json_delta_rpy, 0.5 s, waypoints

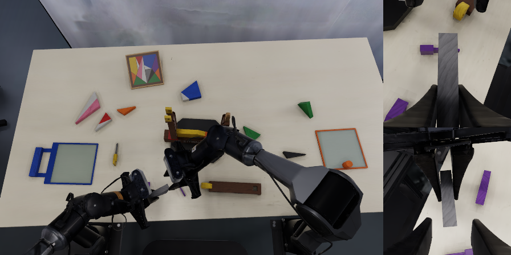R 149 68 155, -31 61 -73, 94 33 -13, 35. L 114 126 101, 21 -57 -79, -90 -43 8, 15. Camera 7 6 907, 37 0 -93, -3 -100 -1

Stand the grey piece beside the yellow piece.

{"right": {"position": {"x": -2.8, "y": 3.4, "z": -11.6}, "rotation": {"roll": 1.1, "pitch": -4.1, "yaw": 6.7}}, "left": {"position": {"x": 0.1, "y": -0.3, "z": 0.2}, "rotation": {"roll": 0.0, "pitch": 0.1, "yaw": 0.5}, "grip": 0.00}}
